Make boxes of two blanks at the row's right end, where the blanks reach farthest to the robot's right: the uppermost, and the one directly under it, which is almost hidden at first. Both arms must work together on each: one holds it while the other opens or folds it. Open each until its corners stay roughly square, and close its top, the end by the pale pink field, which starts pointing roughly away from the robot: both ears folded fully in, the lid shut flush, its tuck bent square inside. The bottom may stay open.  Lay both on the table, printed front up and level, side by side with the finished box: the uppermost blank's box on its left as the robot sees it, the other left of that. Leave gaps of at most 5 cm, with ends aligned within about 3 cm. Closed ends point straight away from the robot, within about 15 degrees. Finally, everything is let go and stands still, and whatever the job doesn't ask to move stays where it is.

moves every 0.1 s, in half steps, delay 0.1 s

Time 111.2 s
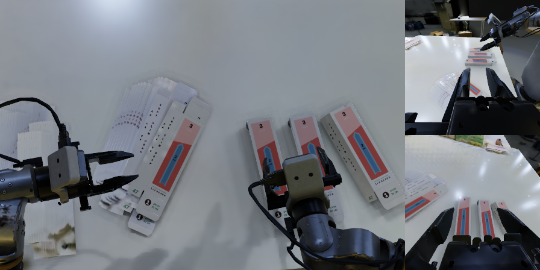C575 R539696297493555583597484519081e586673243 L478679288594524523523501403027e430689238

hold
hold
hold
hold
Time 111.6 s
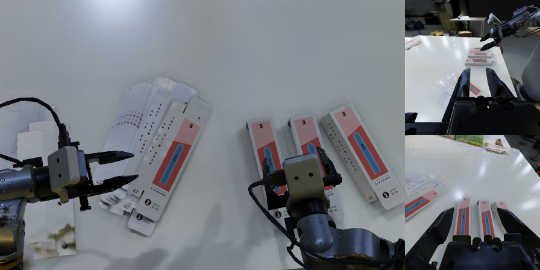C575 R539696297493555583597484519081e586673243 L478679288594524523523501403027e430689238

hold
hold
hold
hold
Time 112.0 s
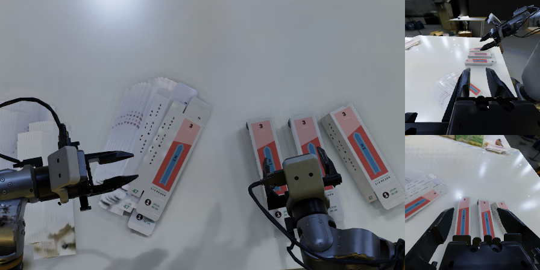C575 R539696297493555583597484519081e586673243 L478679288594524523523501403027e430689238

done
